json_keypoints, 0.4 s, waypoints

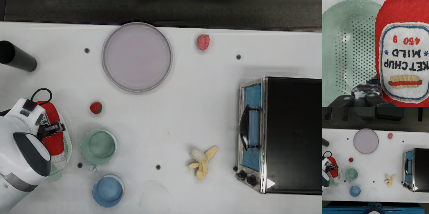R 463 363 168, 0 0 -100, 34 -94 0, 60. Camera 511 18 1054, 4 -1 -100, 1 -100 1
{"arm": {"points": [463.6, 362.3, 287.7, 449.9, 400.0, 167.8, 476.6, 325.0, 167.6]}}

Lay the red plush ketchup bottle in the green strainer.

{"arm": {"points": [439.6, 421.7, 286.5, 432.4, 440.7, 166.6, 446.0, 403.2, 166.5]}}
